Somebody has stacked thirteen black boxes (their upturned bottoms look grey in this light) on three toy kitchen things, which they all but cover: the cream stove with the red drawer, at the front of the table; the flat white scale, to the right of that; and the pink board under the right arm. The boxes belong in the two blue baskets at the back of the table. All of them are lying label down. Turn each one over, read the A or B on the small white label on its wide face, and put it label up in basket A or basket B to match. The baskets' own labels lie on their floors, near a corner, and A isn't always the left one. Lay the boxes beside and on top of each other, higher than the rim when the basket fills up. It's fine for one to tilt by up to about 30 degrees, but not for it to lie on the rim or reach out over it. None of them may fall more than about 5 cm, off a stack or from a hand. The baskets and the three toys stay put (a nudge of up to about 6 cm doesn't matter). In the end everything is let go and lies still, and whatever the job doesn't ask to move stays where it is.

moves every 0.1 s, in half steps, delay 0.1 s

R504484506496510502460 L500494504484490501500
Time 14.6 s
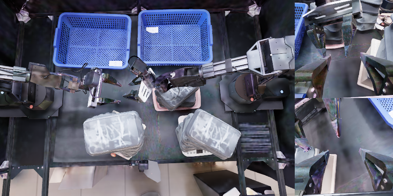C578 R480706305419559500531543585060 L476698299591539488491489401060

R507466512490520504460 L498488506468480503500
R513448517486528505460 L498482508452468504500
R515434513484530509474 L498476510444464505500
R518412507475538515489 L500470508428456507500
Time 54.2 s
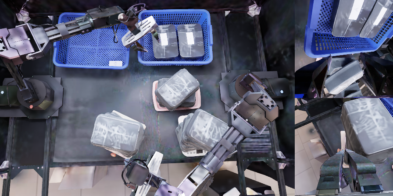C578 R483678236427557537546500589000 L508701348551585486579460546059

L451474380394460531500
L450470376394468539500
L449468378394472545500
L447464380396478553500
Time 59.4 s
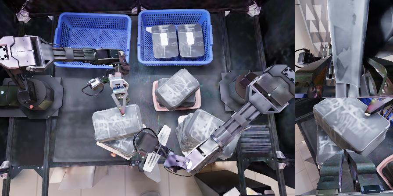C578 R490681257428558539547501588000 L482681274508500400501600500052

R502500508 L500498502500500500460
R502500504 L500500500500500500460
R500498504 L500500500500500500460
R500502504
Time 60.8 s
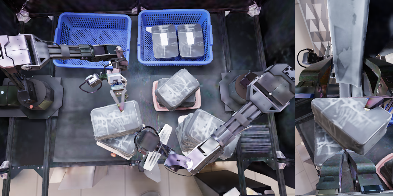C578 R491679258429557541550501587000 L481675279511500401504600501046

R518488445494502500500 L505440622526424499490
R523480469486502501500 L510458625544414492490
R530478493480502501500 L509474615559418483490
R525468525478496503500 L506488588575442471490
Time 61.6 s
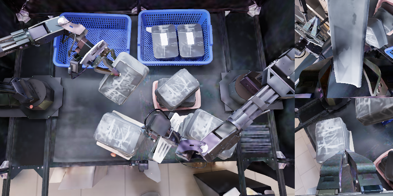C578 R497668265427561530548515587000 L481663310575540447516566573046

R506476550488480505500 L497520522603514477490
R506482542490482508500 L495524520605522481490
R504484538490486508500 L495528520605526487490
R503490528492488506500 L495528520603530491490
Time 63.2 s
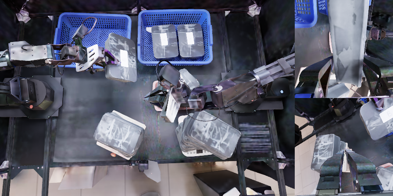C578 R500658285417555510532532589000 L473678321573567512567426506046

R496510490 L508504504508504500490
R496506492 L508502502506504500490
R498504492 L508504504506502500490
R498500494 L508502504
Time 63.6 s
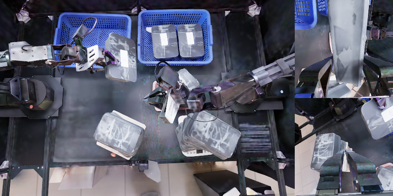C578 R499659285417555510532532589000 L474678321573567513567426504046

L504502500
hold
hold
R500496498
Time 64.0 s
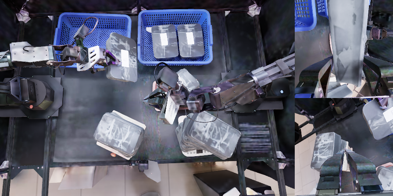C578 R499659284417556509531531590000 L474679321573567514567426502046

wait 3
R498504500502498496530 L493506514498500500490
R498508500504494492530 L485516527494500500490
R496518500505490486521 L467532557490496500490
R494520504505488484500 L454544578484490497490
R492528508507484478500 L442554595478486493490
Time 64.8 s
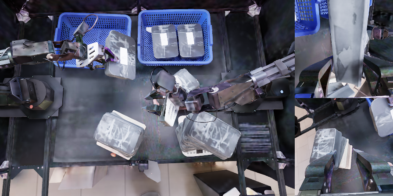C578 R499661282420560506526526593030 L471682326574567511567426502046

R492532506507478474500 L437560601476484491490
R492538502505472470500 L435564603475484485490
R492540500503468470500 L437564601477486479490
R492540498503462472500 L444564590491496478490
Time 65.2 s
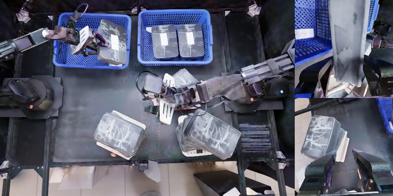C578 R498667282430571498513516598030 L461692345577564509563423512046

R492536498501460472500 L449564574505506478490
R492534496499454474500 L468564549515516483490
R494536492497452476500 L480566533519516487490
R494534494493448480500 L497566514510510490490
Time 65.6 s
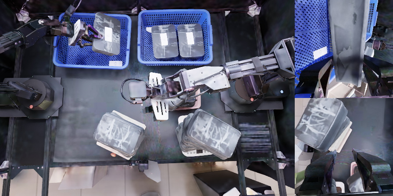C578 R496675281446582483485510598030 L453705359583556508556417501046

R496532490491444482500 L510566502500502494490
R494530490487440485500 L514560497496498496490
R495528488484438489500 L516556493
R493524488478440493500 L514542493
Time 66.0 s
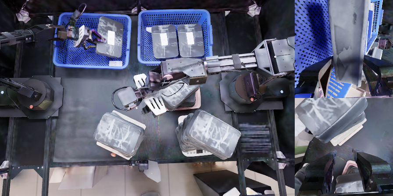C578 R495682280465587464450515585030 L454717361584554508554416496046

R493522486476444495500 L512530491
R495516484472452497500 L508522492
R495512482470458499500 L506516492
R493510482470472497500 L504506494
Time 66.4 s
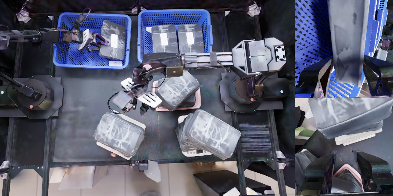C578 R493688277484582445424525560030 L456723361584554508554416497046

R493504482472480497500 L502500492
R493500486476488497500 L500496494498500496514
R495494486480492497500 L500496492500500496514
R496490492486496497500 L498494494500500496512
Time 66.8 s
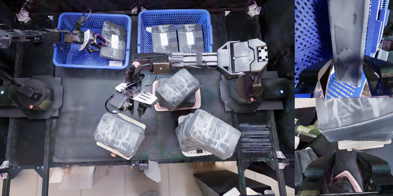C578 R492692274494574433418534545030 L457724361584554508554416498052

R498486498490500500500 L496496494
R500484502494500502500 L478494497
R500484502 L458494500
R502486500 L440486505
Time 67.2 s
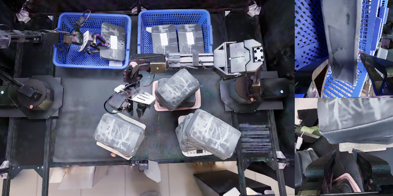C578 R492692273496572431417536543030 L455724359585553506553415498059

R502486500 L434480507
R500486502 L444458503
R502490502 L456440502
R502492500 L470444499
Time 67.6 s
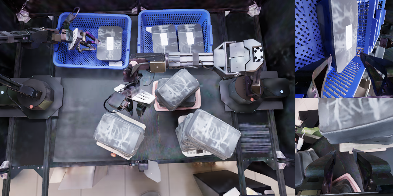C578 R491692274496571430417537543030 L445719360585553507553415498059

R502492498 L478454501
R500492500 L486474503
R502492500 L494484508
R502492500 L498494508
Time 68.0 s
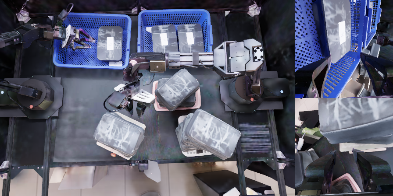C578 R491691274496571430417537543030 L442712359585553506553415498059

R502496500 L498494508
L500494508
L500494510
L500496508
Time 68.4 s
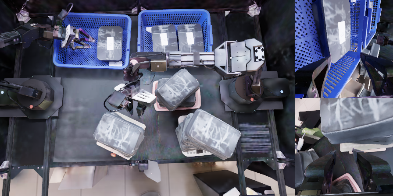C578 R492690274495571430417537543030 L442712359585553506553415497059

L498496506
hold
hold
hold
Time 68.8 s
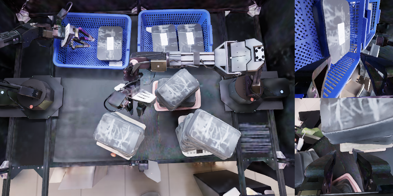C578 R492690274495571430417537543030 L441712360585553507553415497059

hold
L501496482512508511500
L500494462523518521500
L501488438539532530500
L499490422548542536500
L496490406562556541500
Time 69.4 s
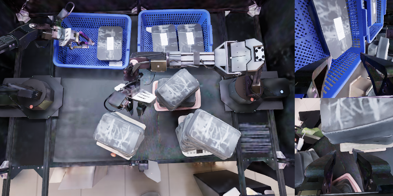C578 R492690274495571430417537542030 L441709354578561508561425477059

L497486396570568543500
L495484392572574539500
L493486394572578535500
L492488400565574529500
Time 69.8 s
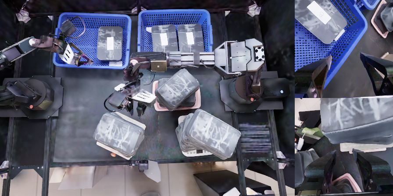C578 R492691274495571430417537542030 L441704336565575508555460427059

L492492404557570525500
L496494412549566520500
L496494414545562516500
L498492420542558512500
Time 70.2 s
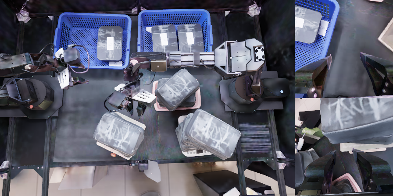C578 R492691274495571430417537542030 L440701318558581508522494403059

L501490422542558510500
L505486422540554506500
L509484422538552502500
L510482420540550498500
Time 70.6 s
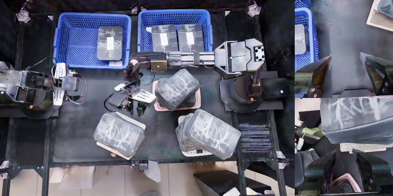C578 R492691274495571430417537542030 L439699304556582508489517402059

L510484420540548496500
L512484414544546492500
L514482411545544488500
L515478397551540480500
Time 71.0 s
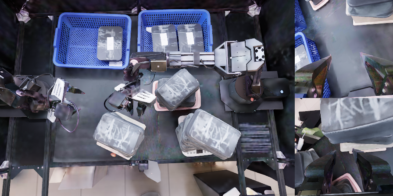C578 R492691274495571430417537542030 L439697290561579510464539415059

L515476389555538474500
L518472377562532463500
L522468371562526453500
L528472375562518449500
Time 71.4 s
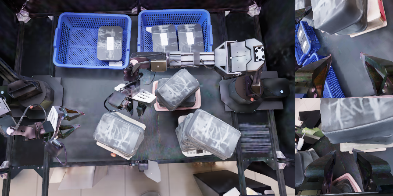C578 R492691274495571430417537542030 L441693271575563521458569441059

L531474379558512447500
L543486396554506448500
L550496408552504452500
L551504430544500464500
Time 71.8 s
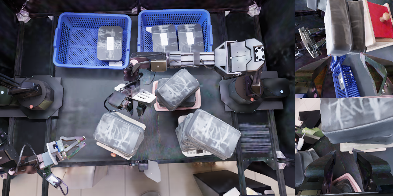C578 R492691274495571430417537542030 L447691251590528534480595475059

L548508448535498472500
L542508466527496477500
L537508472523496481500
L523502483515500487500
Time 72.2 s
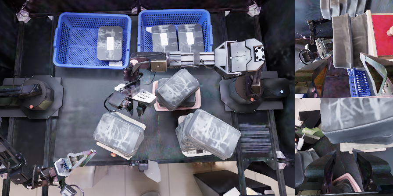C578 R492691274495571430417537542030 L455693243591506540495600496059

L510496490506502492500
L502494492
L502494494
L500494494
